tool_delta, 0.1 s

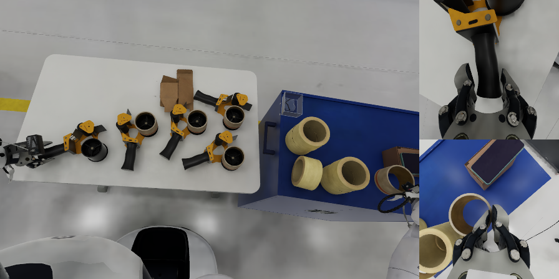R 658 648 92, 51 74 43, 65 -2 -76, 5. L -544 897 253, 56 76 34, 23 25 -94, 54. Camera 934, 7 94 34, 100 -8 0

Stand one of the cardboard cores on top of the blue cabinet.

R474501526500499500495 L500500500500500500459
